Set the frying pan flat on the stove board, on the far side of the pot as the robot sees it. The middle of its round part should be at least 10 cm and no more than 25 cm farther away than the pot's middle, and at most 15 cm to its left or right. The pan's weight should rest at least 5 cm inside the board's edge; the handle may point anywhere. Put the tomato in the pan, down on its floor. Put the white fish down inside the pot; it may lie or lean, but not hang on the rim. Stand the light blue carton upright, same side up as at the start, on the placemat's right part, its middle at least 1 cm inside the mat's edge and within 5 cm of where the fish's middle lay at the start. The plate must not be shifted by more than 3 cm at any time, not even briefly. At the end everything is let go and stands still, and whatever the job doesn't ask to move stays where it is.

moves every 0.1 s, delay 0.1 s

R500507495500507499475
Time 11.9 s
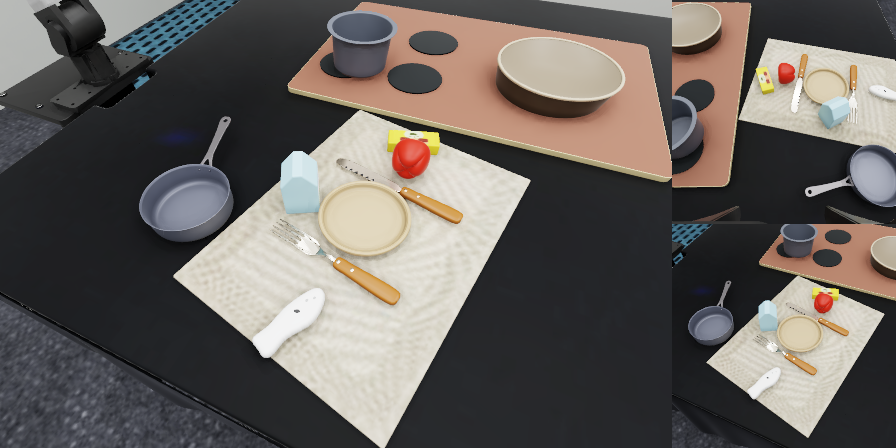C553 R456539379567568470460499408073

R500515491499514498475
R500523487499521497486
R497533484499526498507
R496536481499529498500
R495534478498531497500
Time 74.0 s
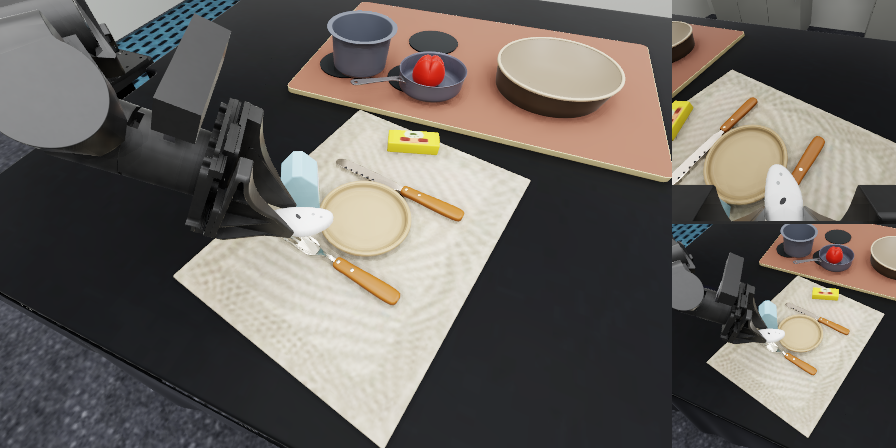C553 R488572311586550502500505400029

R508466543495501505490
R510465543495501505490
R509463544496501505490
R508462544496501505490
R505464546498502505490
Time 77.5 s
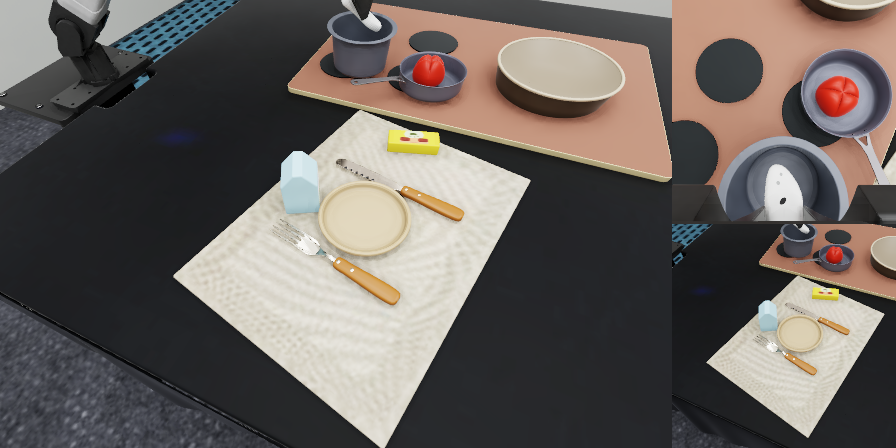C553 R511569417545589504505502400029

R504516500
R506509500500501497490
R509501499500501495490
R510497499500501494490
R507499500500501495490
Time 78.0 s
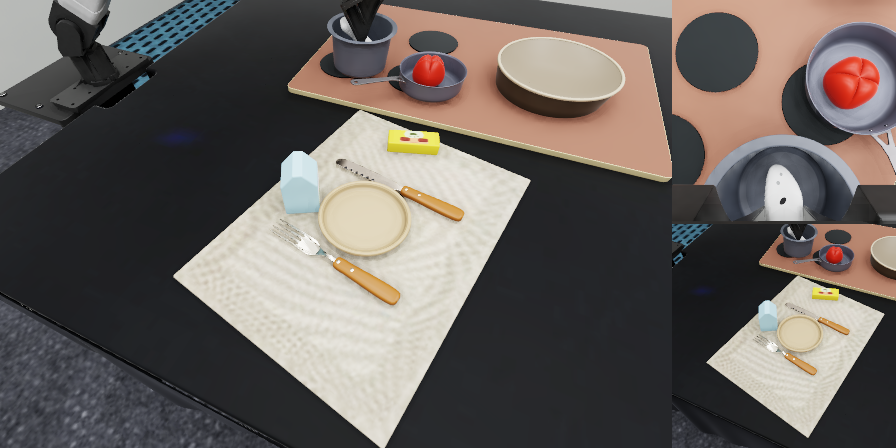C553 R511578417543590504505502400029

R504500500500501497490
R505498500500501496490
R506496500500501496490
R505498500500501496490
R504496499500501496490
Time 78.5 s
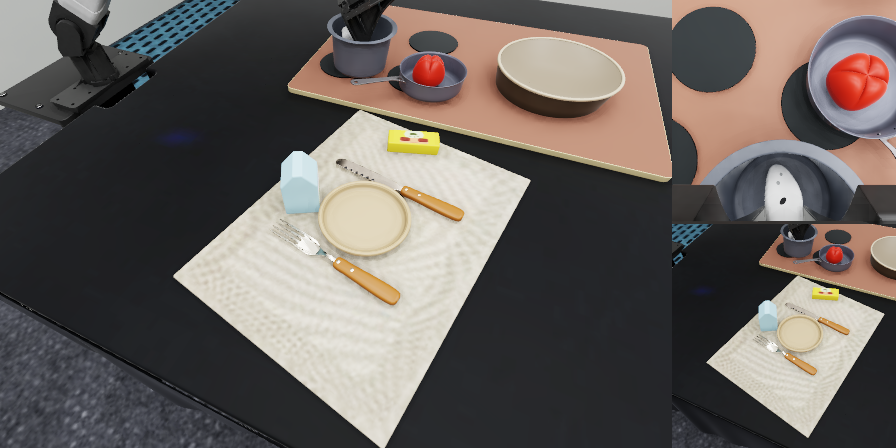C553 R511582417543590504505502400029

R504495500500501496490
R502494500
R499493500
R498493499
R497493499
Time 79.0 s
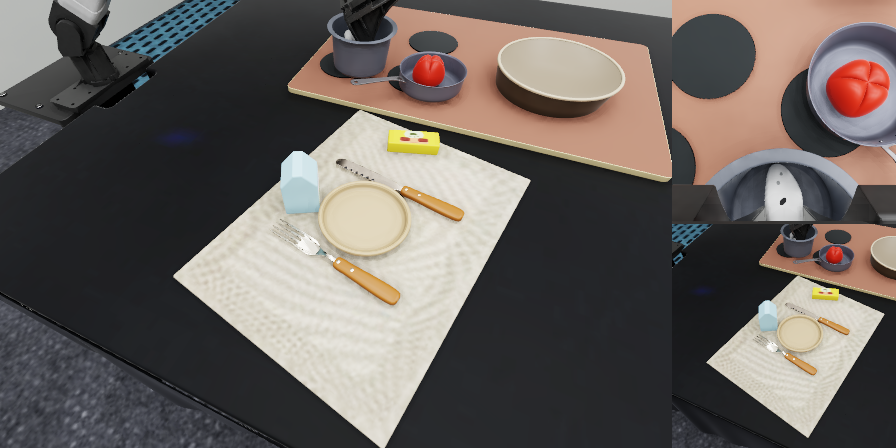C553 R513583417545589504505502400029

R497493500
R497493500
R497492499
R496493499
R497493499
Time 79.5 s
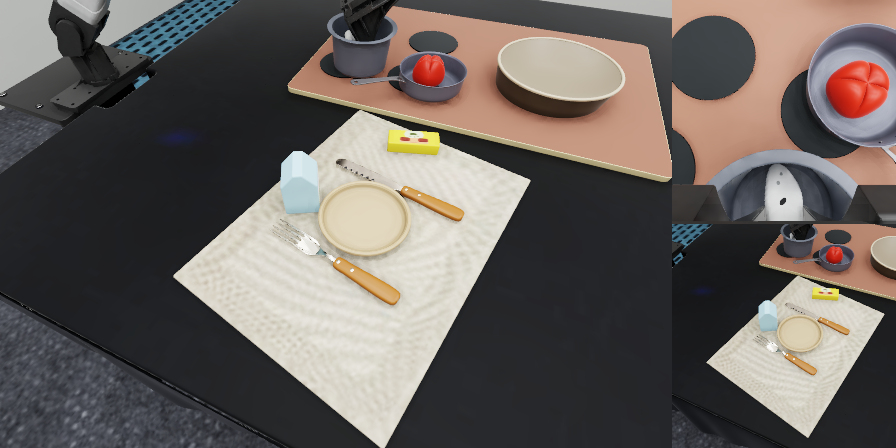C553 R513583417546589504504502400029

R497493499
R498493500
R498493500
R498493500
R499494500
